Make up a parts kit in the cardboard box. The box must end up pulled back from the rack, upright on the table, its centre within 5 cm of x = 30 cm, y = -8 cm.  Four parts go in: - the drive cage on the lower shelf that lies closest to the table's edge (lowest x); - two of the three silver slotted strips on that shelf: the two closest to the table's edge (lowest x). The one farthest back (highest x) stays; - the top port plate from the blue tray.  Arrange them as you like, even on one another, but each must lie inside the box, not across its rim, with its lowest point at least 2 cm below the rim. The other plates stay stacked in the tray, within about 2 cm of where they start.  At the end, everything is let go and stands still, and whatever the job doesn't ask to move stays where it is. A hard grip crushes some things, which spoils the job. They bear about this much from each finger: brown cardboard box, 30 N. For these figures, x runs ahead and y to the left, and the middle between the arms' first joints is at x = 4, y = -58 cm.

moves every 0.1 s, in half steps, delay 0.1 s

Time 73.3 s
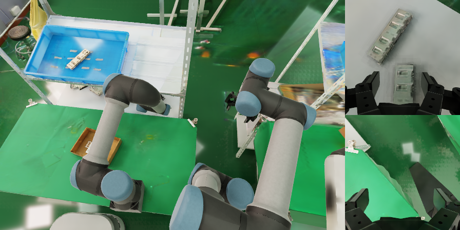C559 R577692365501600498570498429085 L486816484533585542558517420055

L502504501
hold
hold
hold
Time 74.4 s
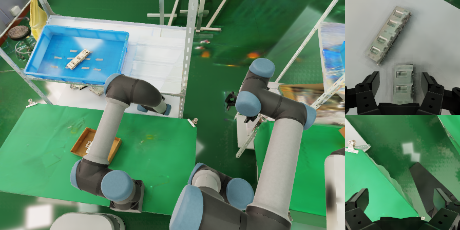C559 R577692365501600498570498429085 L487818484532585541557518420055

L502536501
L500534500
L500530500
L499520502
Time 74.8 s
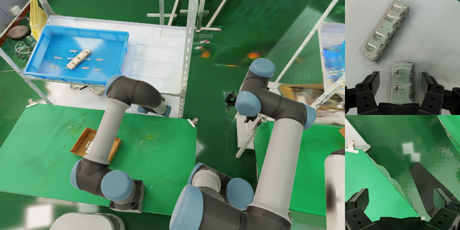C559 R577692365501600498570498429085 L487823484532585541557518420055

L499512502
L501504503500500500460
L499500502500500500460
L499498502500500500460
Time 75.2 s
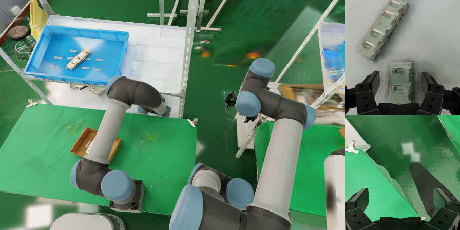C559 R577692365501600498570498429085 L487825484532585541557518420055

hold
L500498500500500500460
L500498500498500499470
L500486500500500500470
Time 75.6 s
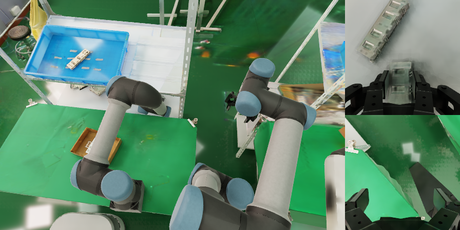C559 R577692365501600498570498429085 L487824485532585541557518420030

L500474500500500500470
L500468500
L499458497506504501490
L495454496512508503490
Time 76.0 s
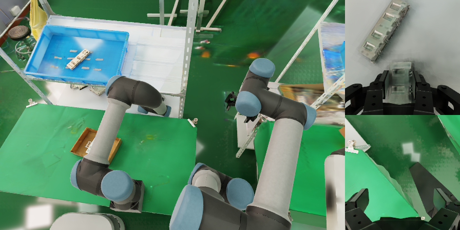C559 R577692365501600498570498429085 L487823484532586541557517419030

L496454494516508503490
L495452491524512505490
L494452488530514507490
L494454488530516507490
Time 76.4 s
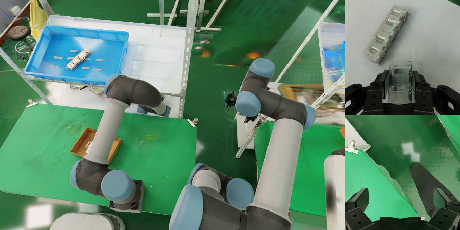C559 R577692365501600498570498429085 L486818484532584545554523419030

L493454486531516508490
L494452484533516509490
L494454484531516508490
L494452484531514508490
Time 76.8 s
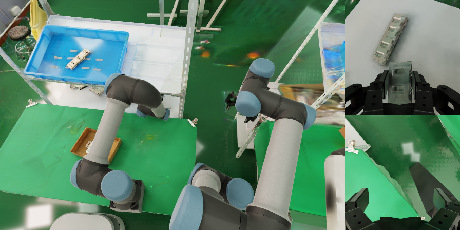C559 R577692365501600498570498429085 L485813482532579553547535419030

L493452481531514508490
L494454484528512507490
L493454481528512507490
L493452481527512508490
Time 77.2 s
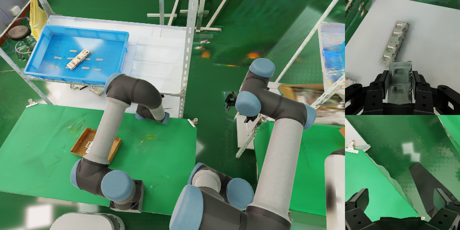C559 R577692365501600498570498429085 L485809480533573559542545421030

L493456481525510508490
L493454481525510508490
L492454479527510508490
L493456481525510508490
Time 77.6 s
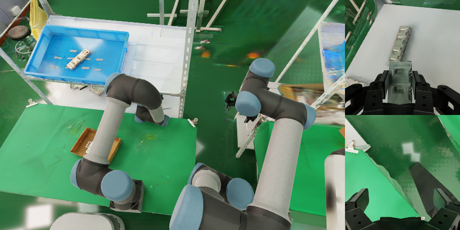C559 R577692365501600498570498429085 L483804477534567566536555425030

L496464485519508507490
L498474490514504504490
L500482496508502502490
L501488498
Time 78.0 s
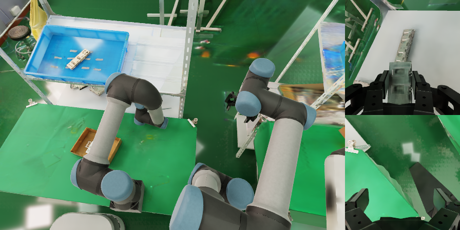C559 R577692365501600498570498429085 L483801476534563570532562429030

L502490501
L502492501
L502494501
L502494501
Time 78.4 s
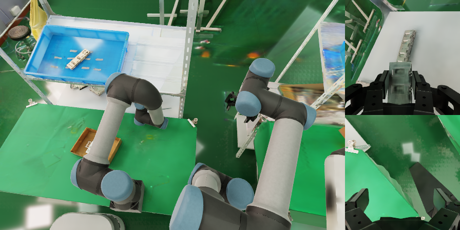C559 R577692365501600498570498429085 L483800475534562571532563429030

hold
hold
hold
hold
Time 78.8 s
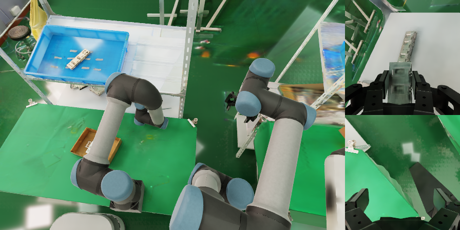C559 R577692365501600498570498429085 L483799476534561571532564430030

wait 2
L489500495497498501490
L458492482495494502490
L412480462490486502490
L355466433484476501490
L300450398479464503490
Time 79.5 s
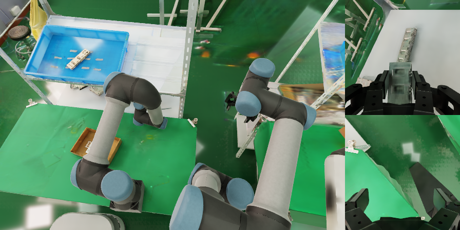C559 R577692365501600498570498429085 L479798474532563571533562429030

L257438358472456502490
L301450379479462503490
L285444342475458501490
L343460379482468500490
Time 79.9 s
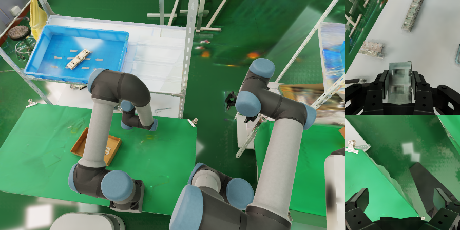C559 R577692365501600498570498429085 L454792460521570568543556429030

L319450336478462500490
L301442290474456499490
L337452321478462500490
L328448279476456500490
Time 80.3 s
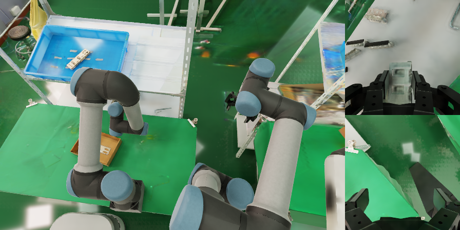C559 R577692365501600498570498429085 L433785441511576564554550432030

L378462333482468500490
L372458295479462499490
L375456265477460498490
L400466306481466498490
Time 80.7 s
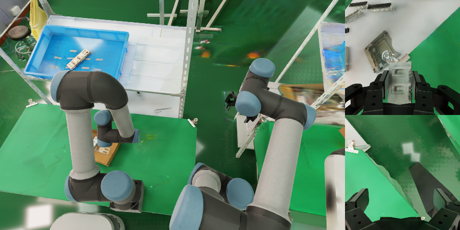C559 R577692365501600498570498429085 L416780418501581558564544437030

L406464289481464498490
L422468292481466498490
L434470304483468499490
L450478339486474498490
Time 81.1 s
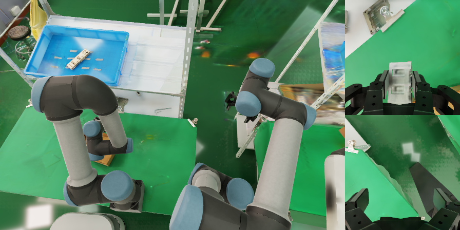C559 R577692365501600498570498429085 L404775393494586551573539444030

L467486387489482499490
L482492431494490499490
L489496464496494500490
L493498481
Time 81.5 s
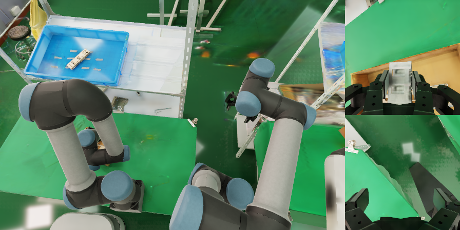C559 R577692365501600498570498429085 L399773378490588546578536448030

L495500491
L496502494
L497502496
hold
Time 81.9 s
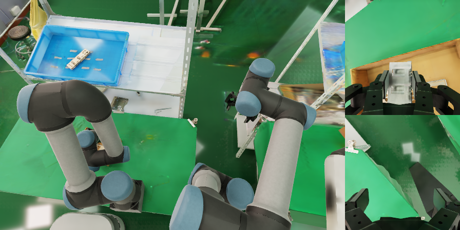C559 R577692365501600498570498429085 L399773376490589545578535449030

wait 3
L503512499500498491490
L505524498501494485490
L505528498501492480490
L505536498500490476490
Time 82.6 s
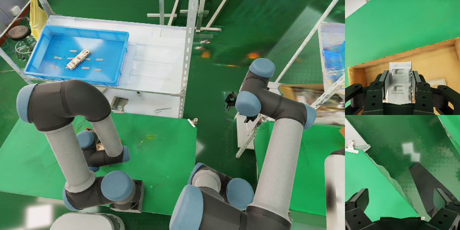C559 R577692365501600498570498429085 L399774376492589545580533450030

L506540496501488474490
L505538498501488474490
L506540496502488472490
L507540494503486470490
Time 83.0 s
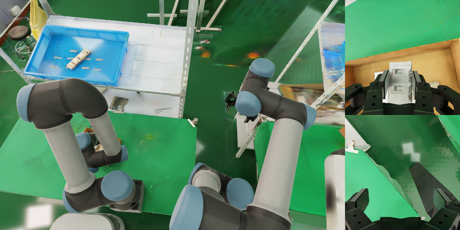C559 R577692365501600498570498429085 L399779375499590545585524454030

L506536496502488472490
L507538494502486472490
L508540493501486470490
L505536494502486472490
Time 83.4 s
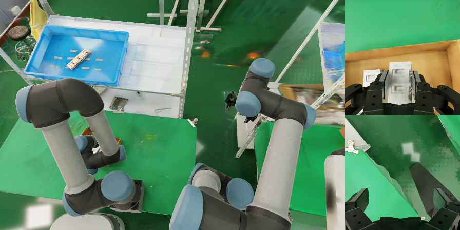C559 R577692365501600498570498429085 L400783374507589545590514459030

L505538494503486475490
L505540494502488477490
L504536495502490481490
L504532497502494486490
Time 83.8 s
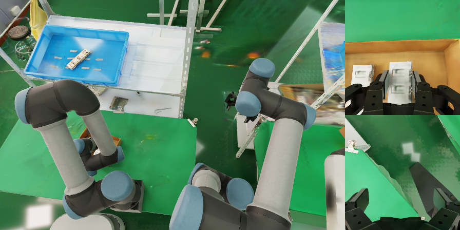C559 R577692365501600498570498429085 L401788373514588546593504464030

L502530501502496490490
L501520503
L501514503
L501508503501500498517
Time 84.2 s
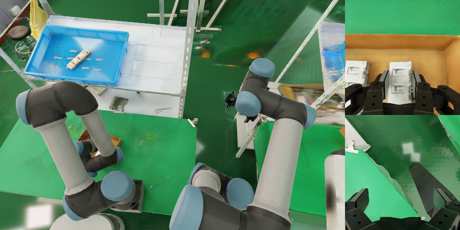C559 R577692365501600498570498429085 L401792372517587547594500466030

L501504503500500500517
L501502503502500501517
L501502503502500501517
L500488504502500501512
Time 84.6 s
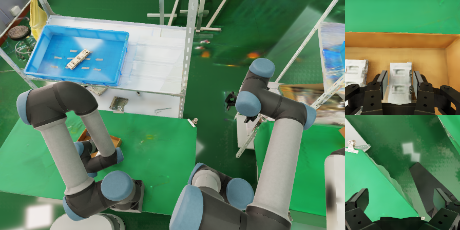C559 R577692365501600498570498429085 L401793372517587547594500466041

L501476503
L501470503
L499462502
L499456502
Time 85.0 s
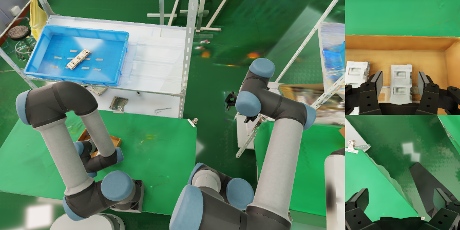C559 R577692365501600498570498429085 L401791373517586548594500467047

L499458502
L497456507497502501500
L495456511
L493460514496502500500
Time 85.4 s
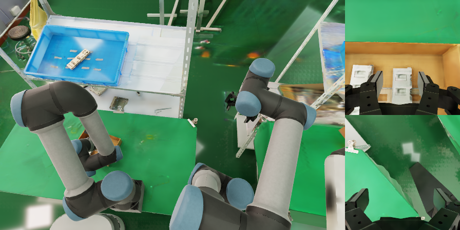C559 R577692365501600498570498429085 L401786373517586548594500467047

L494460517
L493458519496500500500
L493460519
L493458519495500502500
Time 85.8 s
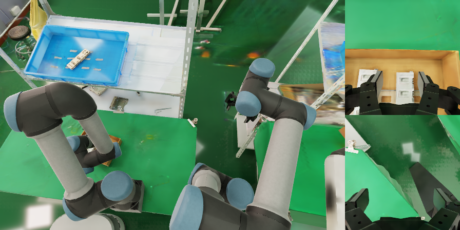C559 R577692365501600498570498429085 L400781375517587546594499466047

L493458519
L494460517
L495458515495502502500
L495456515
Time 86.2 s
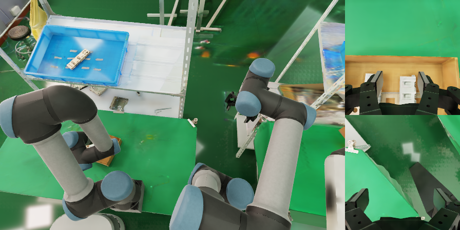C559 R577692365501600498570498429085 L399777377517588544594499466047

L496456514
L498466510
L499476506
L498486504
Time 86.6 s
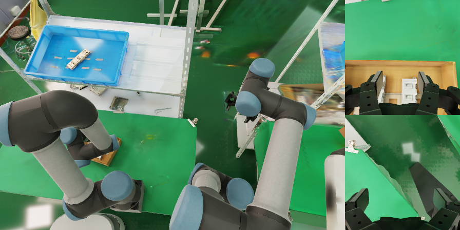C559 R577692365501600498570498429085 L398772379516589543594499466047

L499492502
L499494502
hold
hold
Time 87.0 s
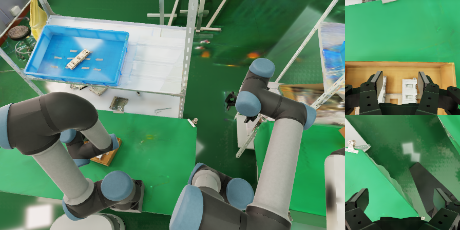C559 R577692365501600498570498429085 L398771379516589543594499466047

hold
hold
L499504511
L492510540501498498500
L483518587504494497500
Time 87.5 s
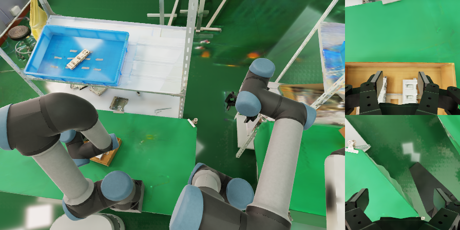C559 R577692365501600498570498429085 L398771379516589543594499466047

L473532640504490495500
L468548693507488494500
L466566739508484493500
L476558695507488494500
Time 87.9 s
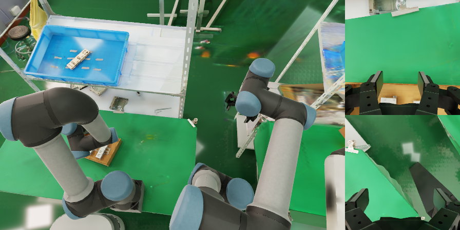C559 R577692365501600498570498429085 L395773394516588545595499469047

L481572717509486491500
L489588732511484490500
L498606756512482488500
L500590704509486491500
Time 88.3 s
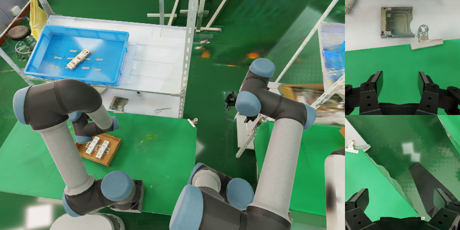C559 R577692365501600498570498429085 L392780417516586549596497473047

L511602705510486489500
L519608697510486489500
L527616694510486487500
L533616682510488487500
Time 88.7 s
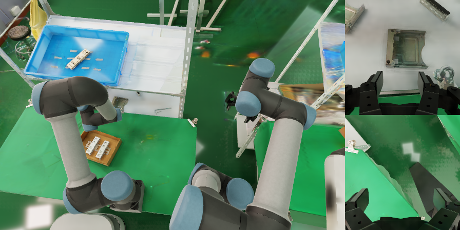C559 R577692365501600498570498429085 L393793448516582554598494480047

L533606653510488489500
L529584611507492490500
L520558569505494494500
L513538537
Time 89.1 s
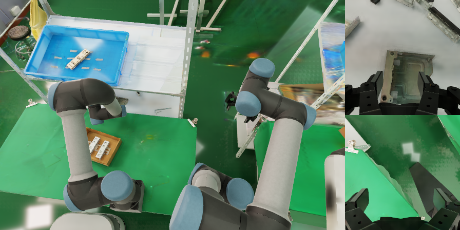C559 R577692365501600498570498429085 L396805467517579558598490484047

L507522517
L504514506
L502510501
L501508498
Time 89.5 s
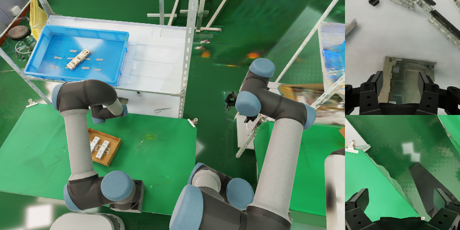C559 R577692365501600498570498429085 L397807471518578560598489485047

L501506498
hold
hold
hold
